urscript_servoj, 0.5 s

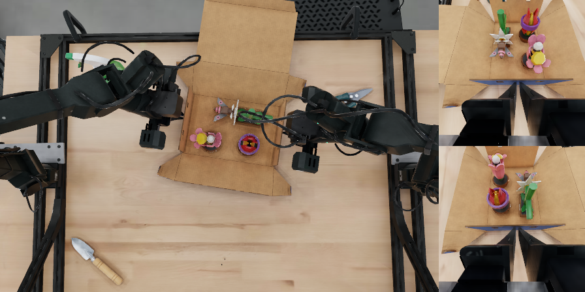R joints -23 81 38 -14 -8 -11, 106 -148 84, 8 56 -83, 99 -16 -1, 4. L joints 33 96 53 -20 22 35, 145 114 80, -10 -56 -82, -99 15 2, 4. Camera -1 -3 847, 9 2 -100, 0 -100 -2
servoj([-0.3995, 1.4106, 0.6686, -0.2447, -0.1399, -0.1903]) # right
rq_move(243) # right
servoj([0.5773, 1.6796, 0.9287, -0.3543, 0.3919, 0.6183]) # left
rq_move(241) # left

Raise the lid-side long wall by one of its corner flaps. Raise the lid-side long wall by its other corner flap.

servoj([-0.9258, 1.9189, 1.3695, -1.0906, -0.5567, -0.6362]) # right
rq_move(194) # right
servoj([0.9034, 2.1260, 1.6311, -1.0384, 0.6654, 0.8243]) # left
rq_move(194) # left
